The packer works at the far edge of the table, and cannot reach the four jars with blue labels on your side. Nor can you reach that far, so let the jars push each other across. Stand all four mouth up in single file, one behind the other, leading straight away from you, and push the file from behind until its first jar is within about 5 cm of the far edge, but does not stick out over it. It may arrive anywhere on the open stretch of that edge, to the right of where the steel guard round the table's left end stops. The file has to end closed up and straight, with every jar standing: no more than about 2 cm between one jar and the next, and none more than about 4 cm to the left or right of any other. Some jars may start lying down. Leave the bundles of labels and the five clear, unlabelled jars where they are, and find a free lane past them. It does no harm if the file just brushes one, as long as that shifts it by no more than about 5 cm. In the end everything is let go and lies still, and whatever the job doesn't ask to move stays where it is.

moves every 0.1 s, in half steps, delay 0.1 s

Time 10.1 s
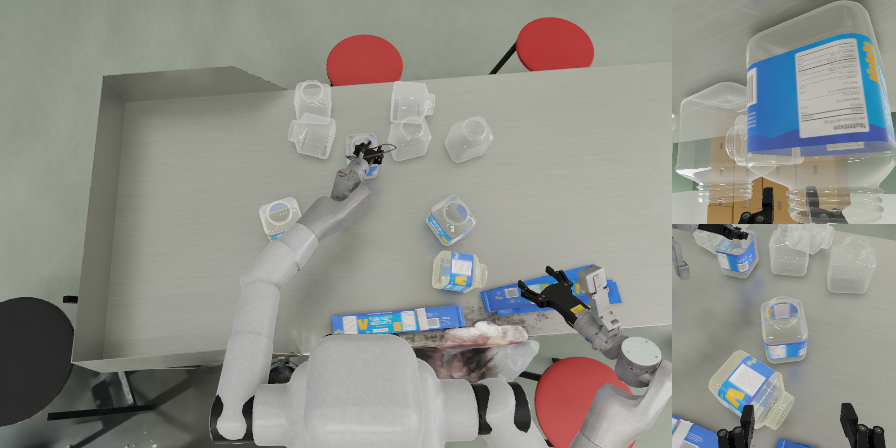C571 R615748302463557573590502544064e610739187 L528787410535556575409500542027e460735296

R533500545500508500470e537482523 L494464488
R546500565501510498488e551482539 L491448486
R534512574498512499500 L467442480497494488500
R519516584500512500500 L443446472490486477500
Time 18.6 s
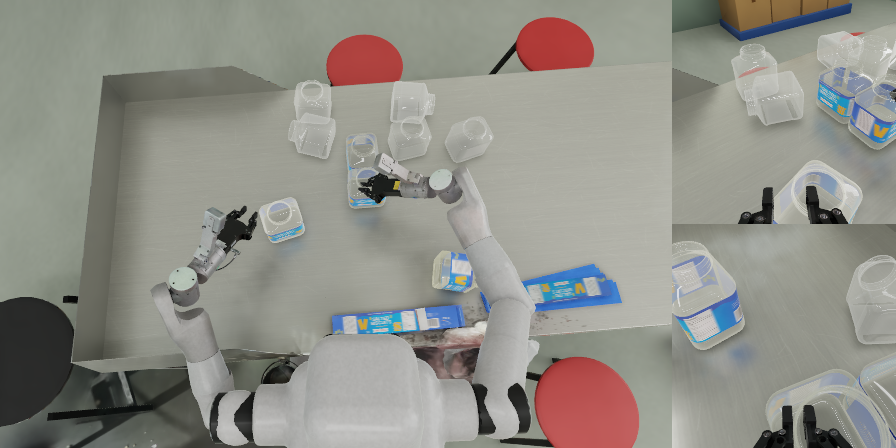C571 R516787376421556524529500596009e597745286 L442763348543537582589501454027e430775227

R497500500499500502520
R496500499499500502520
R498500499500500500515
hold
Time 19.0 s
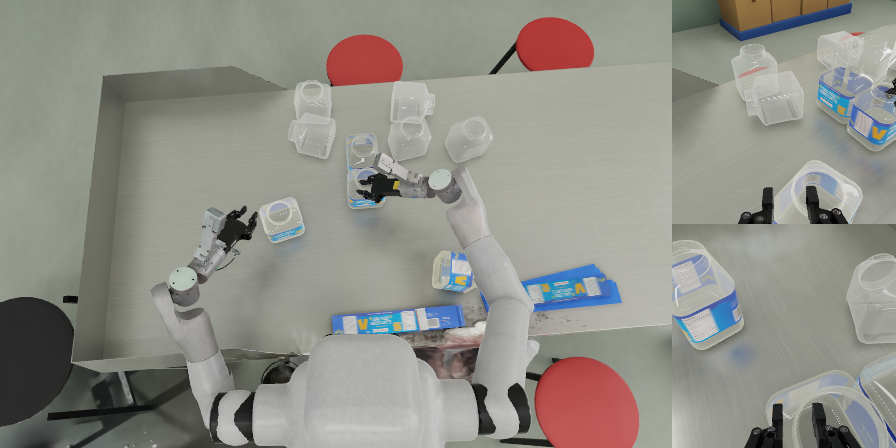C571 R516788376421556524529500596025e597745286 L442763348543537582589501454027e430775227

hold
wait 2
R501490498 L503492500497504500500
R507480498 L507484498495510504500
R514460495 L516470499493522510500
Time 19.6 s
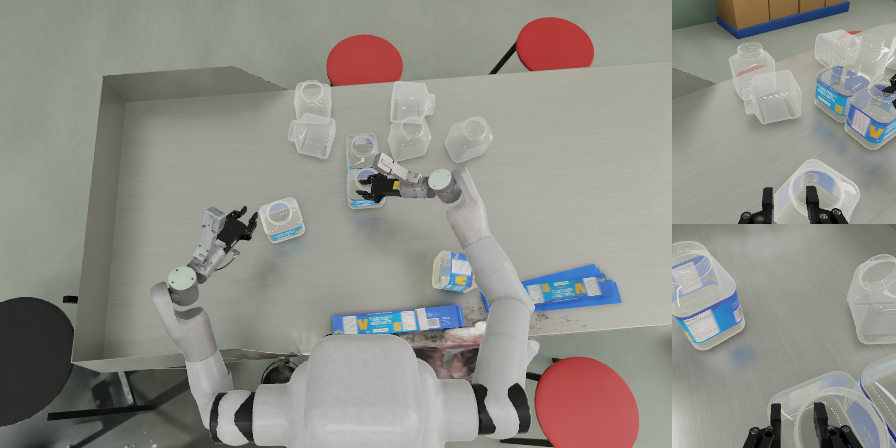C571 R516787376421556524529500596027e598745286 L443763348544539581588500452027e427774228

R519444494 L521462498488532513500
R536444485496508512500 L524480498484538518500
R555454474490516523500 L524502498484540521500e395416549
R583480457483526530500 L524544498483540520500e412418536
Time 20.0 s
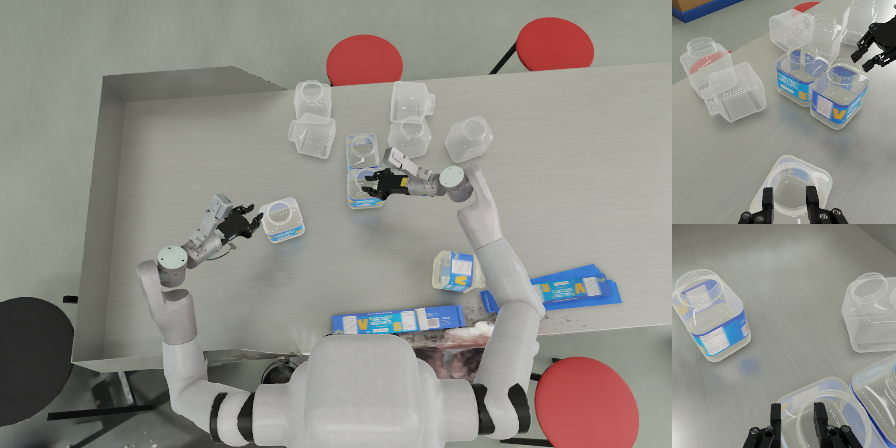C571 R521776373418551526532504595027e604745282 L449758346558550564573502432027e413765237

R594488446477532537500 L518580499482540521500
R600500438475534539500 L518582496484532515500
R598506436474534538500e535542374 L513566500489522512500e475462526
R597508435473532539500e520538374 L508544499494514508500e475464516
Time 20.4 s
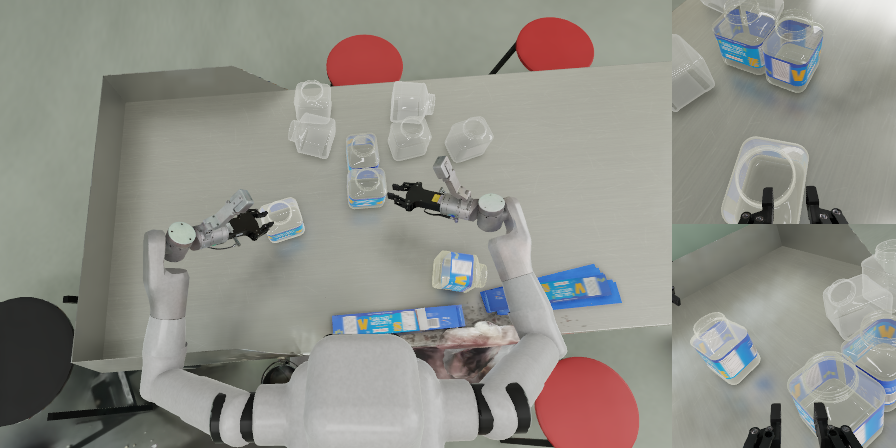C571 R539770364414532539548529583027e615752262 L454772345566563541553501415027e402754244

R593506437474532541500 L497530500497508508500
R593508437474534541500 L499512502
R592506434474534541500
R594506433471534541500 Le480472500
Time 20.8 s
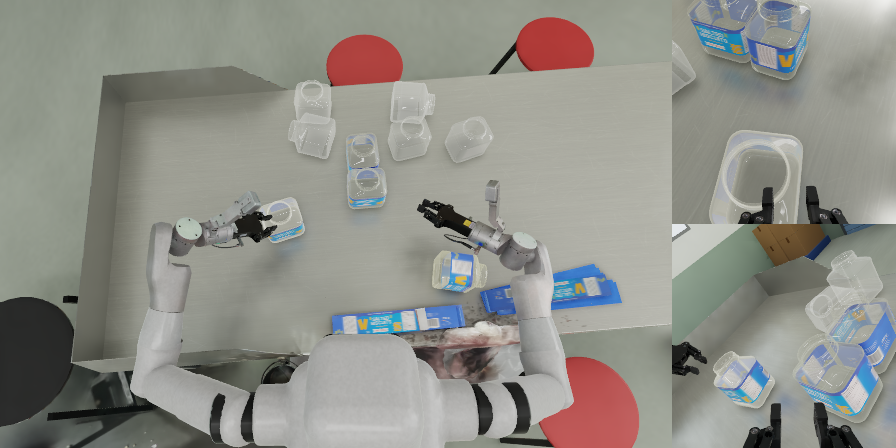C571 R559767353418513556552558563027e617757237 L455778345566566536548500412027e399750246

R596504432472536544500 Le477468500
R601502433472536547500 L490502500
R602502432471538545500
R605500431471540545500e426508399
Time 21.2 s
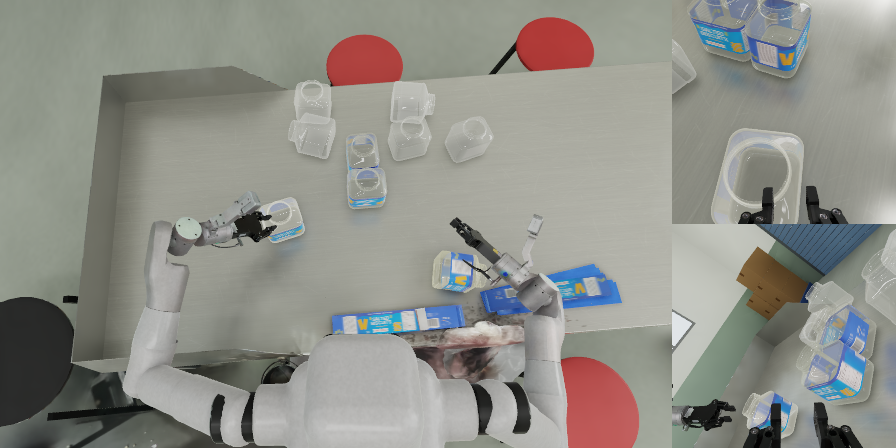C571 R579765341433500574541584537027e611758215 L455778345565567536548501412027e397747246

R604498428472538547500e420506410 Le484476501
R598496436476538545500 Le483472500
R591496443477534540500 L496502499
R571496453481526531500
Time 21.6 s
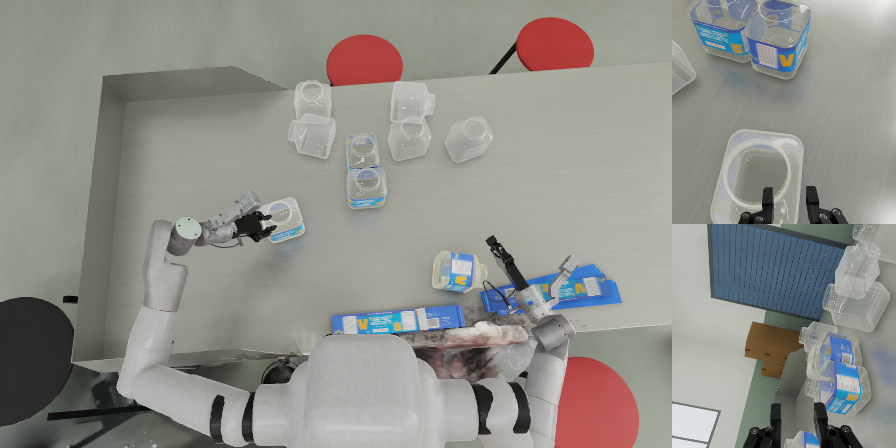C571 R600764328456497590516598511027e598758198 L455777345565567536548501412027e395744246

R555498461486520522500e489470454
R535498474491514516500e501472466
R520504483493508510500
R510502493496504505500 Le492484501
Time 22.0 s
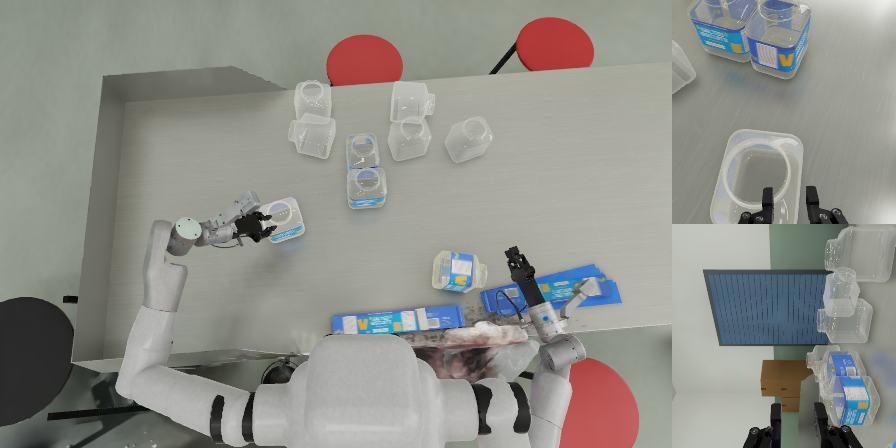C571 R610763322468499595501600501027e595754190 L455778345565567536548500412027e395744246

R504500498 Le492484501
hold
hold
hold
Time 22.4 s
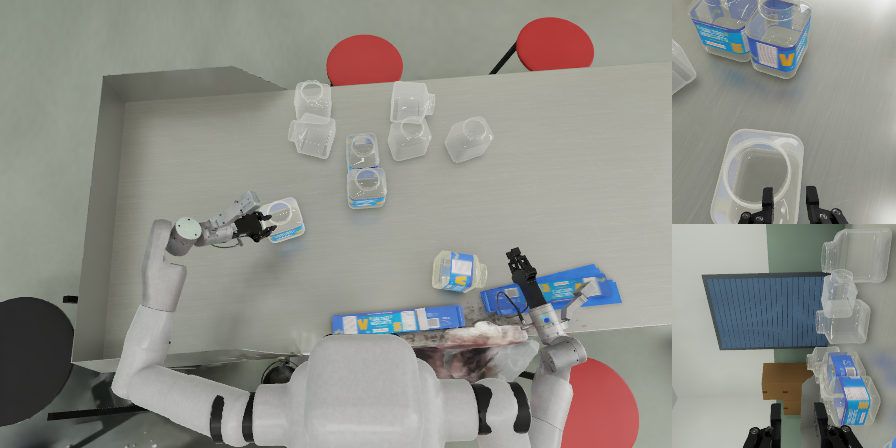C571 R611763321469500595499600500027e595753189 L455778345565567536548501412027e394742245

hold
hold
hold
hold
hold
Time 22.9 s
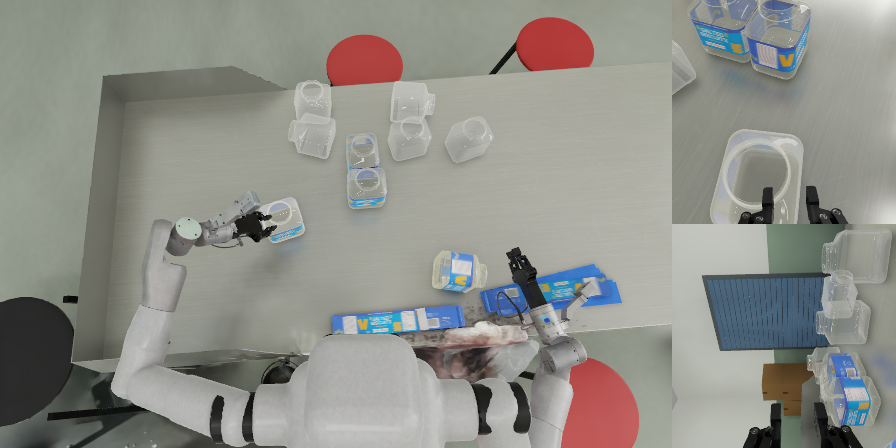C571 R611763321469500595499600500027e595753189 L455778345565567536548500412027e394742245

L506500505500498500500
L513502510
L528512516498496499500
L536524522
L534532518498498499500
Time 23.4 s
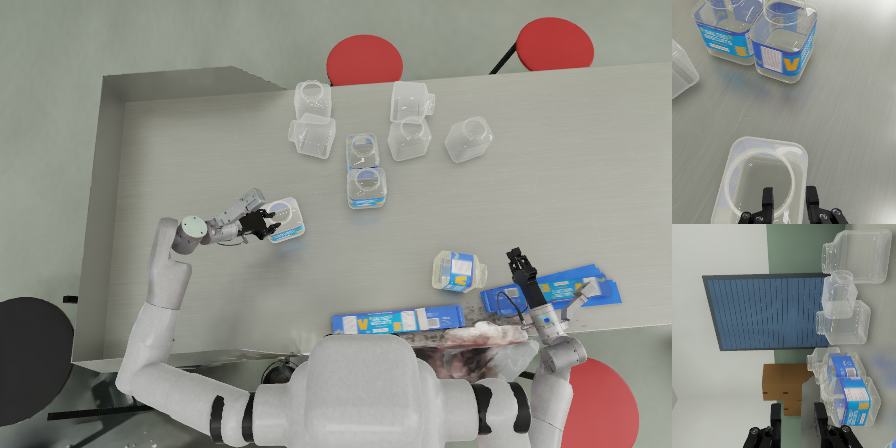C571 R611763321469500595499600500027e595753189 L458779348564567537550501413027e395744248

L526536515
L518534509
L514528505
L508520503
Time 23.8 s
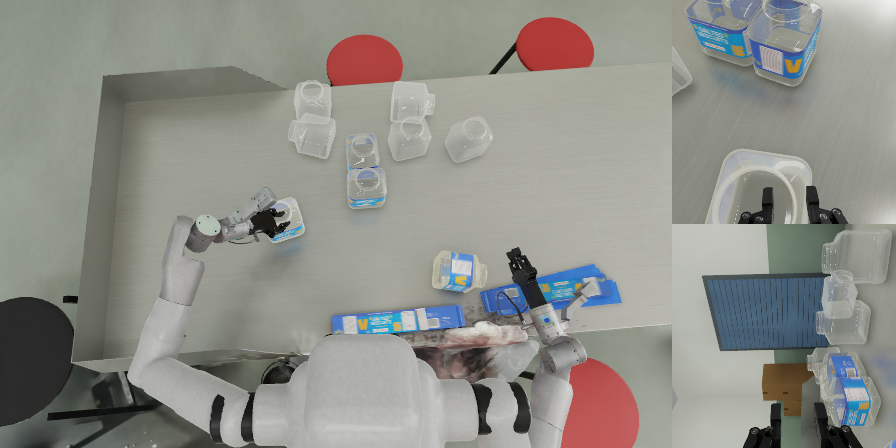C571 R611763321469500595499600500027e595753189 L463785350564567538550500414027e399748250

L504516501
L503510500499500502472
L501506498499500502472
L500504500498498499485
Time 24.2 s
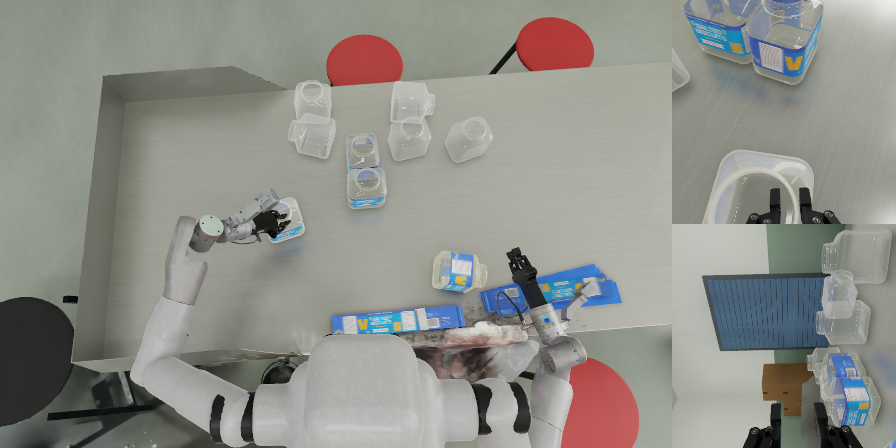C571 R611763321469500595499600500027e595753189 L464787351564567538550500414015e400749251

L500502500498498499494
L501502498498500499494
L501502498500500500494
L500488500
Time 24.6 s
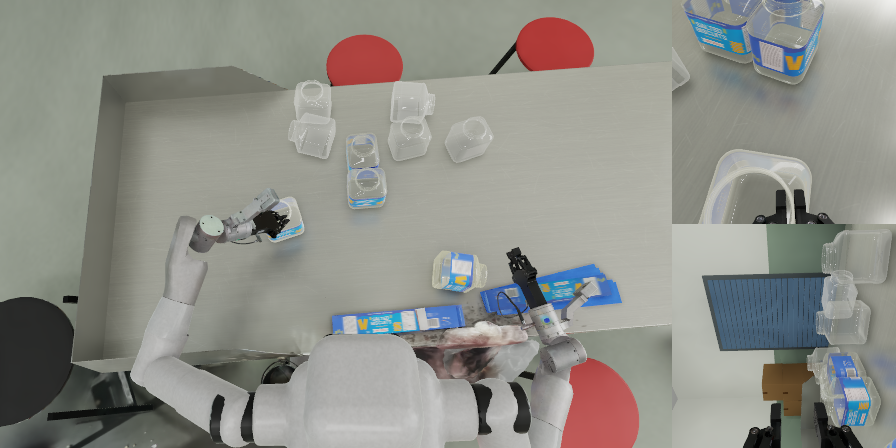C571 R611763321469500595499600500027e595753189 L464788351564567538551500414006e400749251

L500476500
L503462500
L507454500500502500494
L530458497500508500494
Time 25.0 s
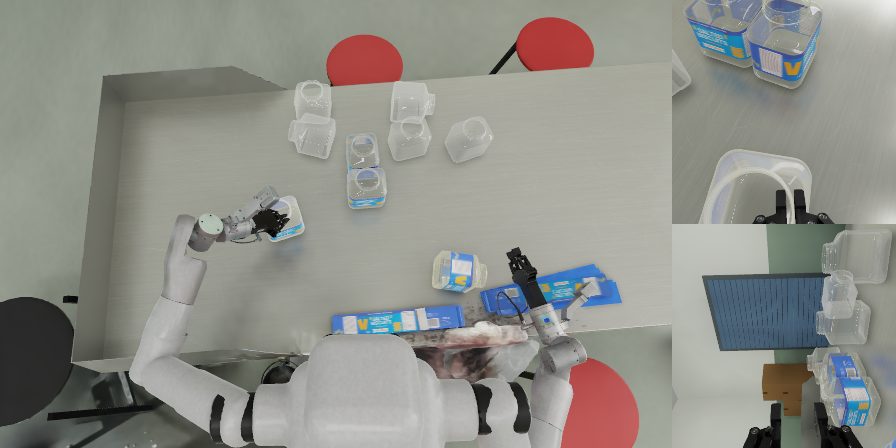C571 R611763321469500595499600500027e595753189 L464783351564567537551499414006e400748252

L551466496503512500494
L550480493503512500494
L540488493500508500494
L520494497
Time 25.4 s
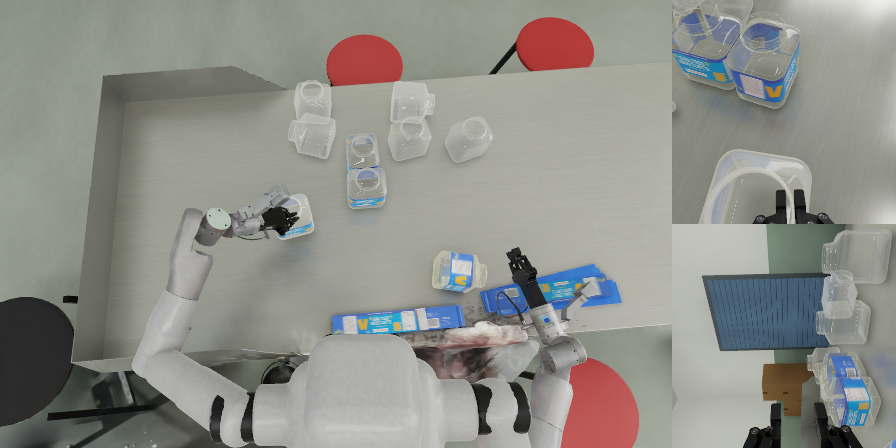C571 R611763321469500595499600500027e595753189 L473778349567567533545500411006e401747255

L508496499
hold
hold
L514498498502502501494
L528496496
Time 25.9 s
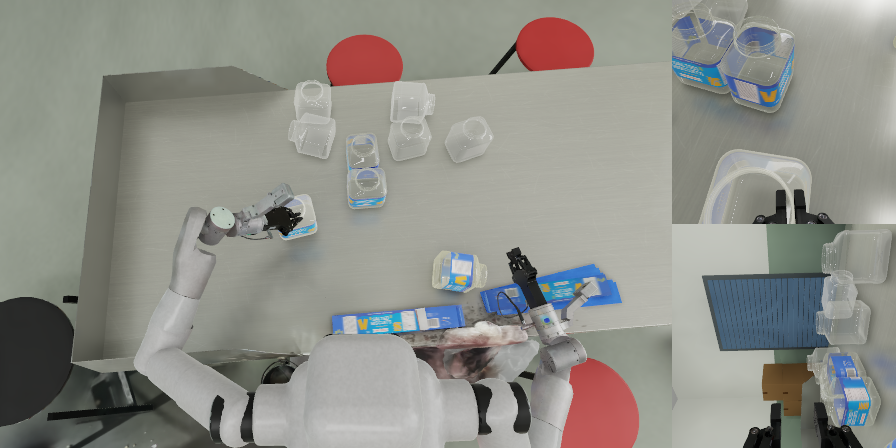C571 R611763321469500595499600500027e595753189 L475778349567567532544500410006e402748257

L567496488501506498494
L598496484501510498494
L628496477500514500494
L642494475500514500494
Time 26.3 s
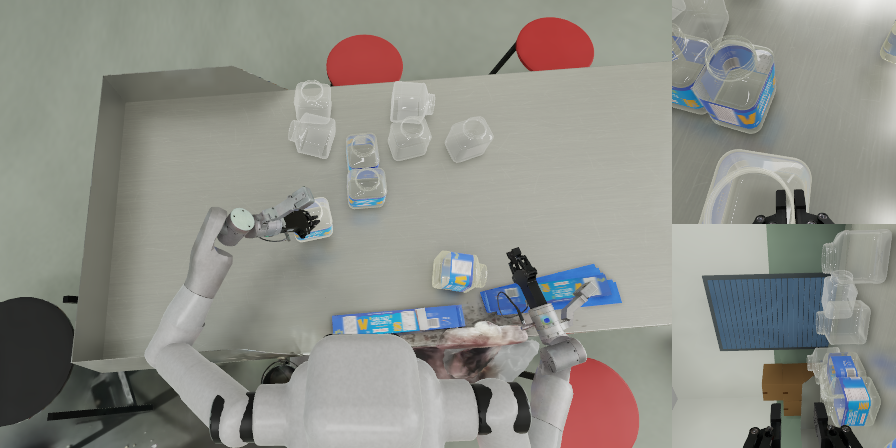C571 R611763321469500595499600500027e595753189 L489778347568567529540500408006e407751261

L649492472501514498494
L648494474501514498494
L628502487501514498494
L608512497501512498494
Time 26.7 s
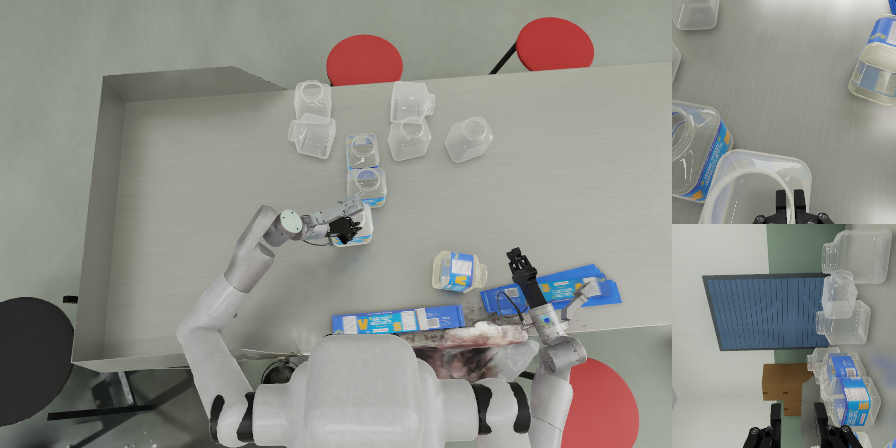C571 R611763321469500595499600500027e595753189 L518778342570567523531500405006e421756271

L560524520
L527532533
L503534540
L499528532
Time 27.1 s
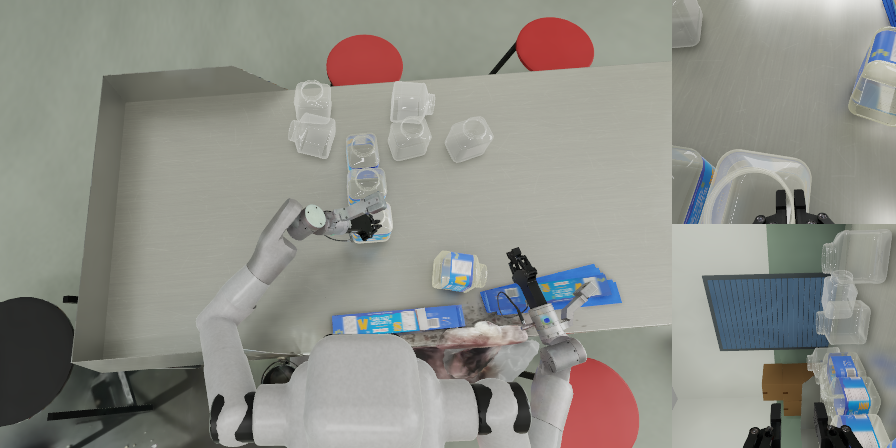C571 R611763321469500595499600500027e595753189 L529783346572567521528500404006e430757276

L499518522
L499514514
L500508507
L499504504
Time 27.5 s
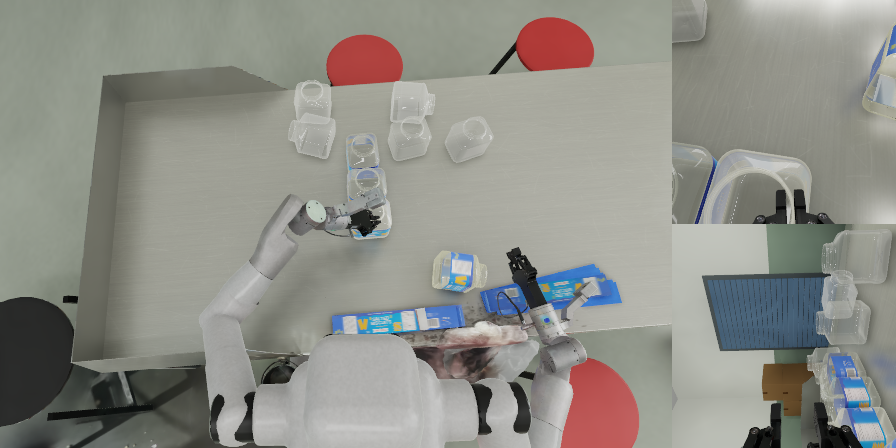C571 R611763321469500595499600500027e595753189 L529787350572567521528500404006e432757277

L502500501500500500522
L502500501500500500522
L500500500500500500517
hold
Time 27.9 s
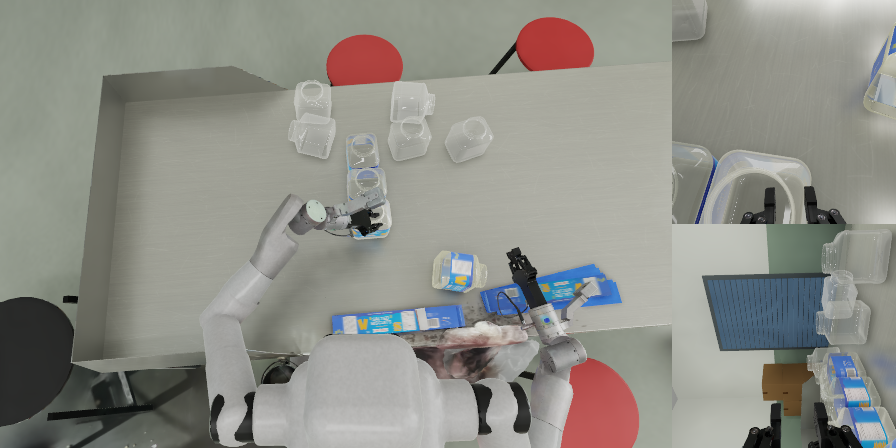C571 R611763321469500595499600500027e595753189 L529787350572567521528500404025e432757277

hold
hold
R502512494 L497490500
R501522488 L493478500
R501550476 L487458498
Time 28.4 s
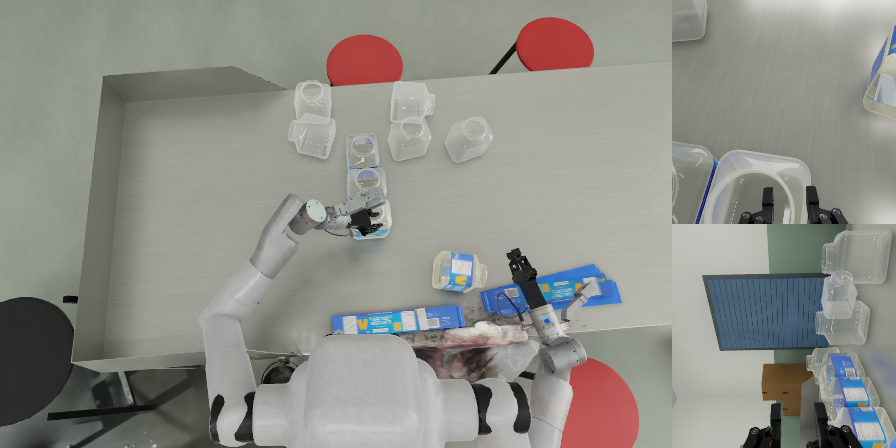C571 R611764320469500595500600500027e594754189 L529786350571567520528500404027e432756278

R501572463 L482444497
R504590455 L458444499502496497500
R503596452e496496492 L437454500505492494500
R501584458e508492493 L401470498504488491500
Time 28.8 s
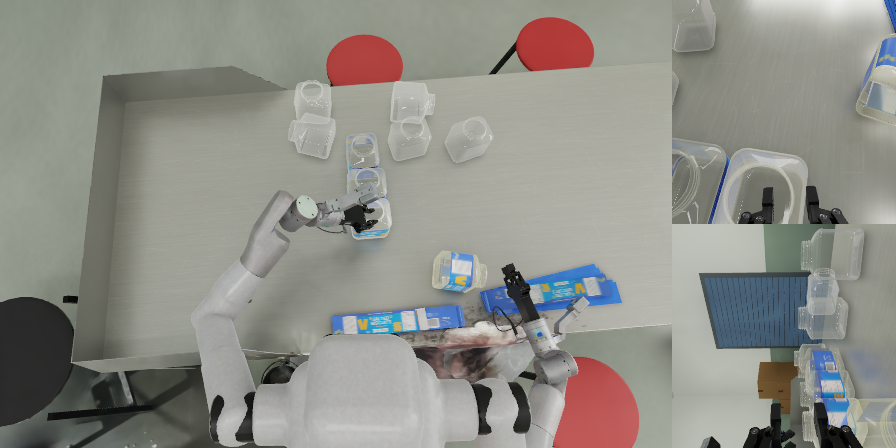C571 R612778313469499595500600501027e590755188 L523776349572565522529501404027e426754276

R502574464 L379482494506484489500
R501548478 L361488498507482488500
R500530487 L361488495505482486500
R499512494 L358490495505482486500
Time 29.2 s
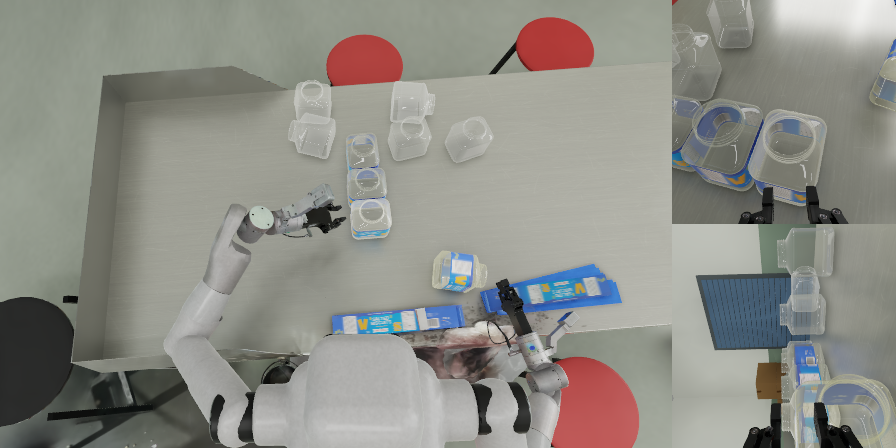C571 R612790306470500595499600500027e591754187 L503771349575558532537502407027e413755265

R500506500 L361490495507482488500
L359492494504480488500e461496413
L359490494504482488500e470494420
L370492497505482486500
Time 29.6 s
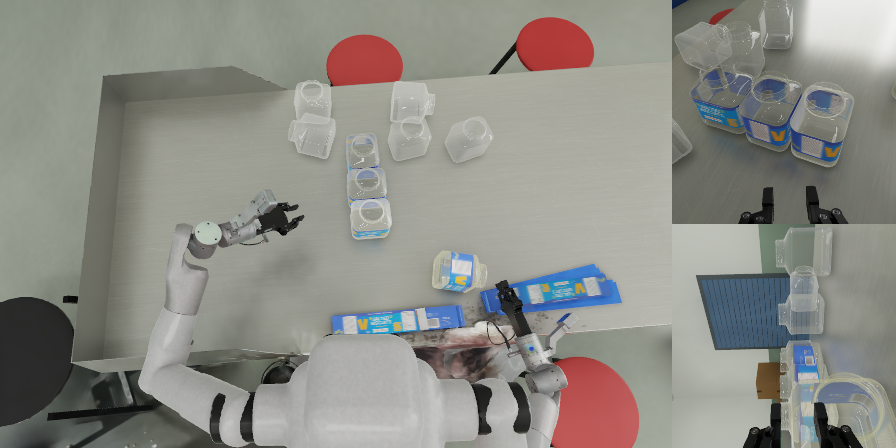C571 R612791306469500595499600500027e591754188 L471766349576547545550502413027e402753245

L377494497504482488500
Re510494497 L402498494502488491500
Re510494497 L418498496502490494500
L447498497501492496500
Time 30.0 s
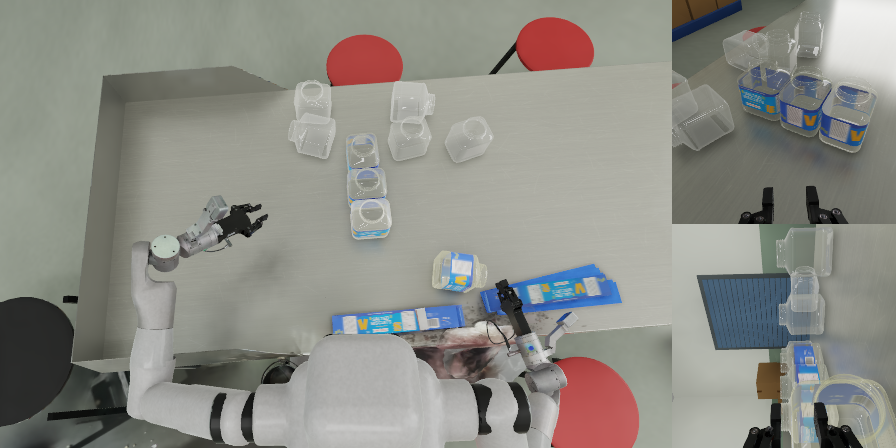C571 R612791306469500595500600500027e591754188 L449763348575539554558501419027e398751235

L466502499500494497500
L486502499
L494502498
hold
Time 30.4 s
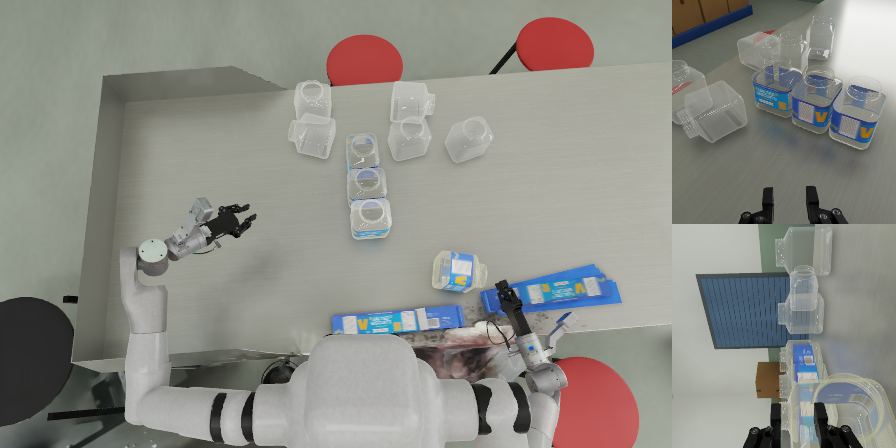C571 R612792306469500595499600500027e592753188 L443763348573537557561500421027e397751233

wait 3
R501504506
R500510510
R492518524
R486524535501500498500
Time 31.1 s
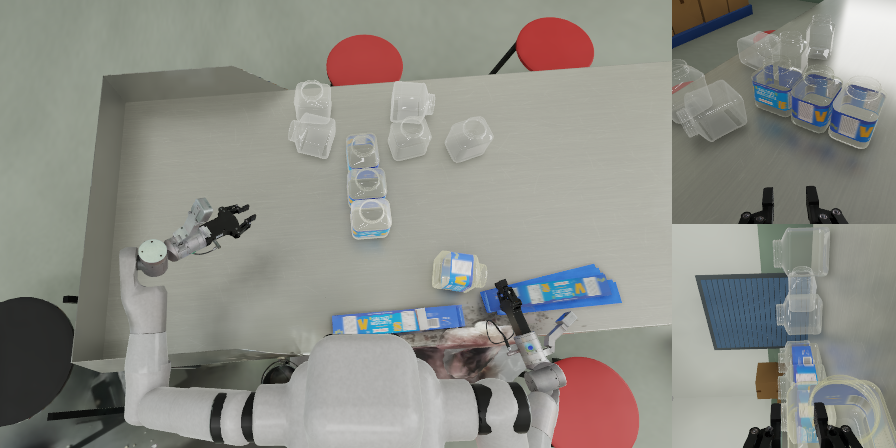C571 R612793307469500595499600500027e592754189 L443763348573537557561500421027e397750233

R479518537
R475510533
R475504526
R477500520
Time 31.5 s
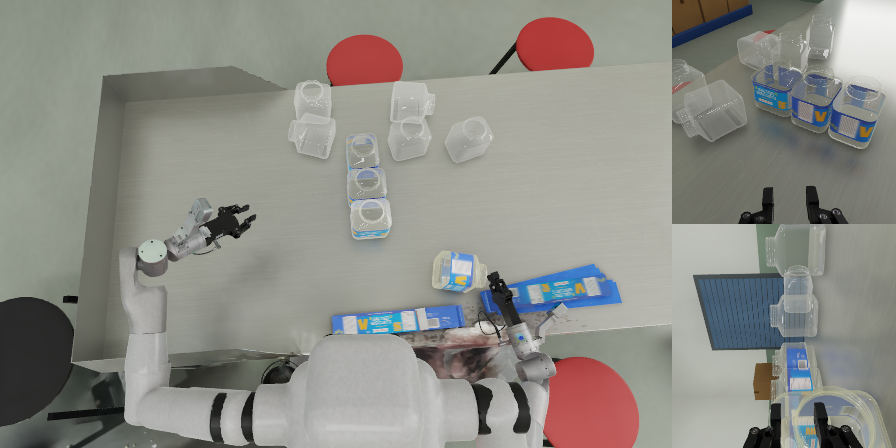C571 R608797313470500595500600500027e591758192 L443763348573537557561500421027e397750233

R482498514
R487498510
R494498505501498498473
R498498503501498498473
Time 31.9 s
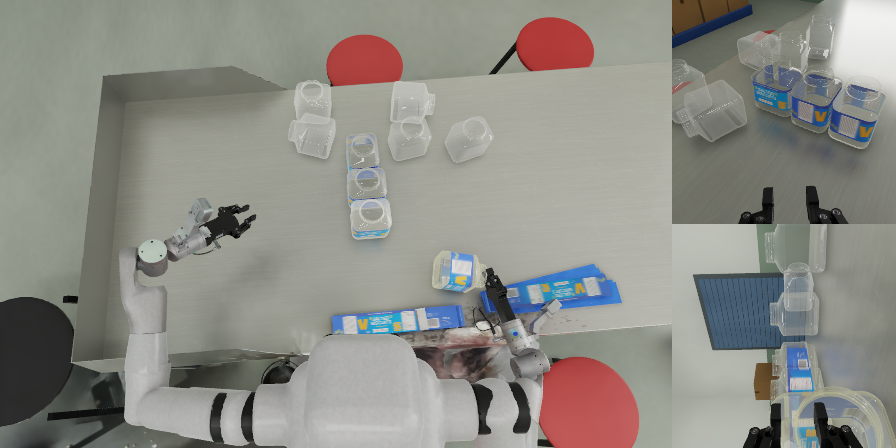C571 R605797316470500595500600500027e590759193 L443763348573537557561500421027e397750233

R499498502500500500485
hold
hold
hold
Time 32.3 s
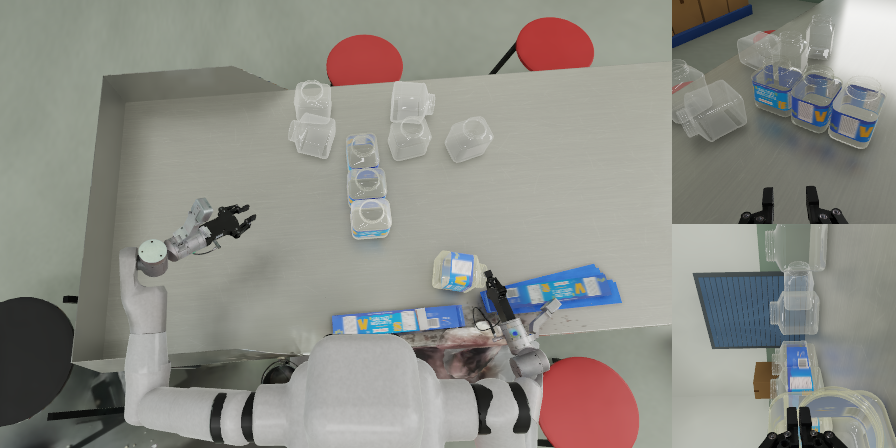C571 R605797316469500595500600500002e590759193 L443763348573537557561500421027e397750233

R499486502
R499472502
R498442499502496494499
R498420496503490490499
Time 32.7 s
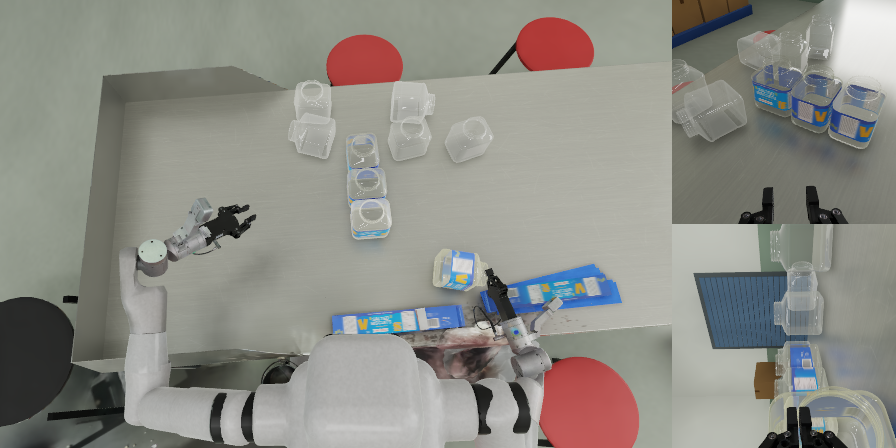C571 R605793316469500595501600500002e591758193 L443763348573537557561500421027e397750233

R486424495511472473499
R474442495515456456499
R467460497519448452499
R462472497520446450499
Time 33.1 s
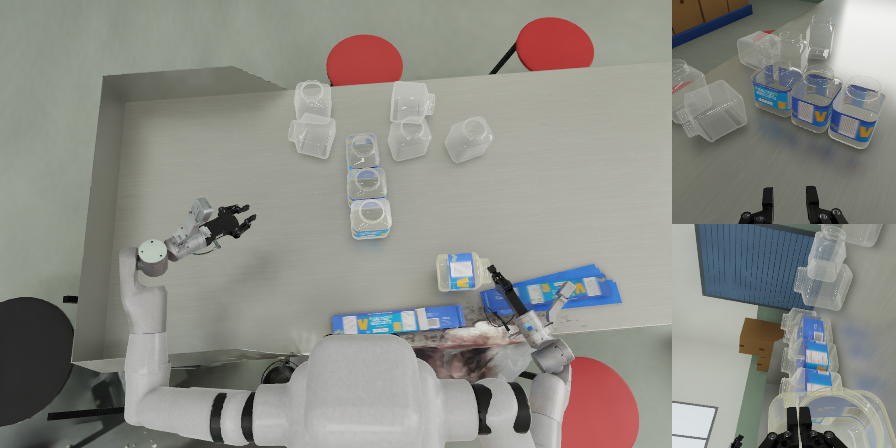C571 R600779315448501585522597512002e601752193 L443763348573537557561500421027e397750233

R463484499520450457499
R463488499518454463499
R474496501512468474499
R483496502508482486499
